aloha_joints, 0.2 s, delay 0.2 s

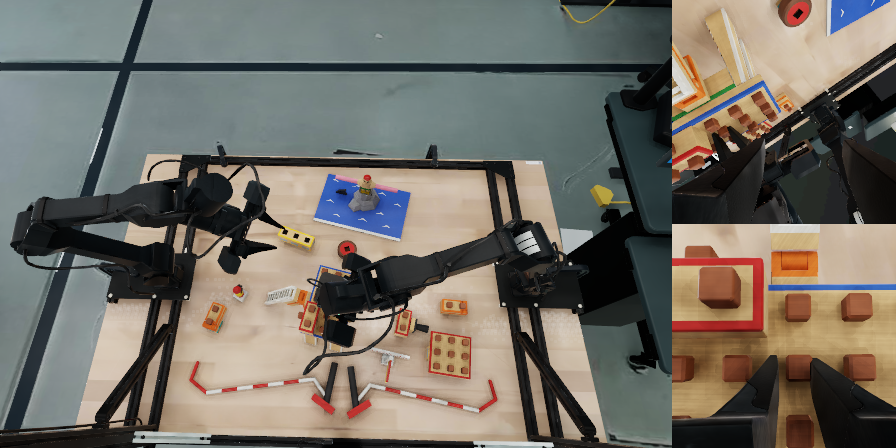R joints 16 116 101 -49 14 26, -88 28 156, 12 47 -87, 97 -24 1, 14. L joints 9 55 54 -37 6 -139, 24 152 255, 0 -78 -63, 81 -37 46, 42. Camera -307 13 1034, 42 1 -91, 2 -100 0
[0.163, 0.963, 0.934, -0.650, 0.108, -2.418, 0.52, 0.274, 2.024, 1.765, -0.860, 0.245, 0.448, 0.18]

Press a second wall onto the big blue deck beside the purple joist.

[0.163, 0.963, 0.934, -0.650, 0.108, -2.418, 0.53, 0.274, 2.021, 1.767, -0.860, 0.246, 0.447, 0.33]
